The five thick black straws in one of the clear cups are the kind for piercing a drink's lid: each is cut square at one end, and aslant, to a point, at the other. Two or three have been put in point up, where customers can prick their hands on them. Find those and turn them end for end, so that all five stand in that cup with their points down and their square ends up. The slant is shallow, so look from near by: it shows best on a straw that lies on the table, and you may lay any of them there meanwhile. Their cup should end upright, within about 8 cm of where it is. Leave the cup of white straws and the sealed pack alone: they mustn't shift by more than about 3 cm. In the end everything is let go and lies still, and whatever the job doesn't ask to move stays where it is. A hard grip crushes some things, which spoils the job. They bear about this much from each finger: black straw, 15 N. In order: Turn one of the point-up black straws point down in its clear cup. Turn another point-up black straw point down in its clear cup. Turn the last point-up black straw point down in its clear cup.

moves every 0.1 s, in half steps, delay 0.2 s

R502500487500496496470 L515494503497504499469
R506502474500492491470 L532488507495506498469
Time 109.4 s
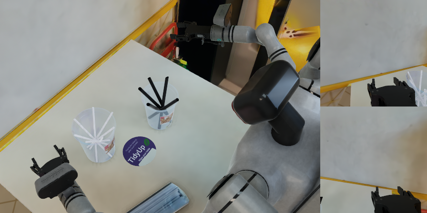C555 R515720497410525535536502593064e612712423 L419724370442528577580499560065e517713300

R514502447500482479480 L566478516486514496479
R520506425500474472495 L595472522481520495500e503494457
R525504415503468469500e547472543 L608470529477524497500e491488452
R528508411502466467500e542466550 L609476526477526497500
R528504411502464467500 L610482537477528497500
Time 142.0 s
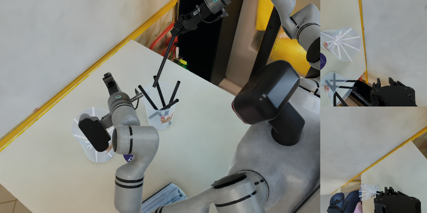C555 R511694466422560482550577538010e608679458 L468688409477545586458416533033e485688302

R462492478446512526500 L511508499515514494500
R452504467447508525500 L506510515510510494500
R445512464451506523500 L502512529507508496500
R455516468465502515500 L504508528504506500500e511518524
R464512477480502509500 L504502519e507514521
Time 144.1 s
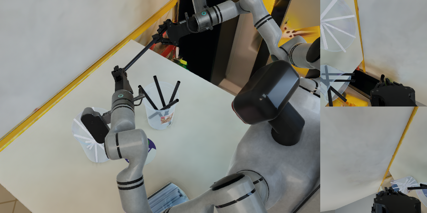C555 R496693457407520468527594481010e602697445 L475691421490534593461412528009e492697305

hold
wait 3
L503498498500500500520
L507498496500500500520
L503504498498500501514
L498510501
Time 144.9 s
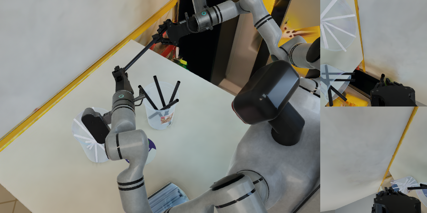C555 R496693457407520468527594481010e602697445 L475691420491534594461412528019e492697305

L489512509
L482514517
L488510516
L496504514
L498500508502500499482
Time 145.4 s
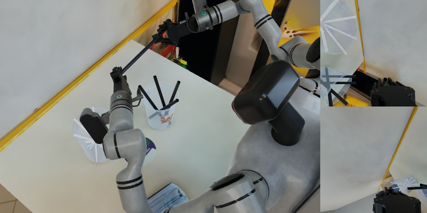C555 R496693457407520468527594481010e602697445 L473694422490535593461413529027e493698306

L498500505502500499482
L499500503500500500487
hold
hold
hold
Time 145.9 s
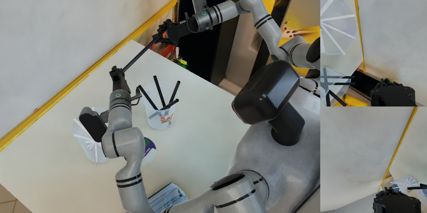C555 R496693457407520468527594481010e602697445 L472694423490534593460413528010e493698307

R503500501500500500524
R503500501500500500524
R511500508500502500517
R517498514
R534496527 L503496501497502506500
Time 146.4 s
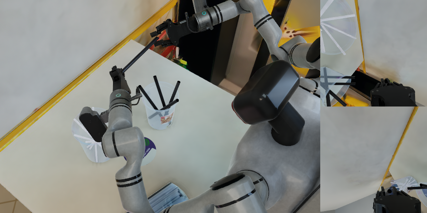C555 R497693457407520468527594481032e603697445 L473694423490535593461413528010e492698307

R548496537 L505494502494504515500
R542498534 L514486504488512532500
R529498523 L517484502482516545500
R514498508 L520476503481520552500
R506500503 L522476502479522553500
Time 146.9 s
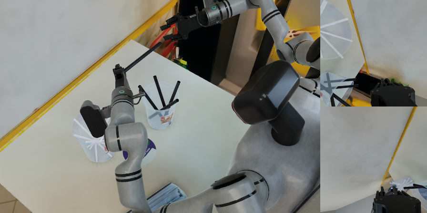C555 R504692463407520469527595481033e606695447 L474694423490538592471411534010e490695308

L523476501479524553500
L524474502479524553500
L524478502477526549500
L524478502477528549500
L521484500476528548500e487440537
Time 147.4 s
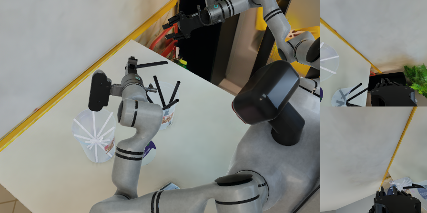C555 R506692464407520469527595481033e607695448 L480688424487551585526419553010e480678314

L519486501476530548500e491444537
L517490502477532545500
L514492501477532545500
L512498500475532541500
L512500500476532539500
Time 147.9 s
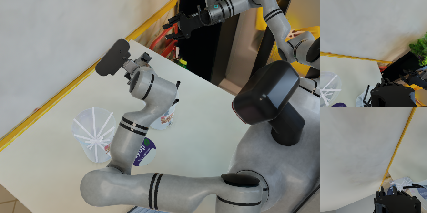C555 R506692464407520469527594481033e607695448 L484686424484561577566448554010e477664322

L507500501485522527500
L505500502491516517500
L502502499495508507500
hold
hold
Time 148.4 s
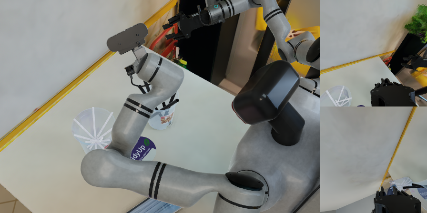C555 R506692464407520469527594481033e607695448 L486686424482569570589480542010e477654327

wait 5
L501514502
L503526501
L502554499
L500572496
L504586495
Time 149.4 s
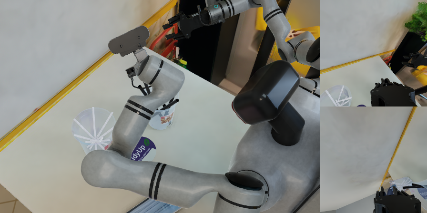C555 R506692464407520469527594481033e607695448 L486689424482569570589481541010e477656326

L507582501
L512578505
L513574507
L515568506
L512560505e520556498
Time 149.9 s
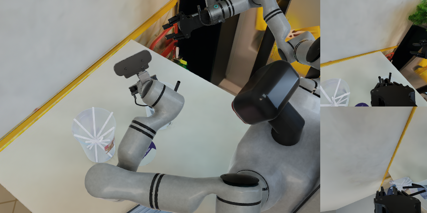C555 R506692464407520469527594481033e607695448 L487707424482569570589481542010e478668323

L509550504e520550498
L509548504
L506534503
L504522503
L501510502500500500520
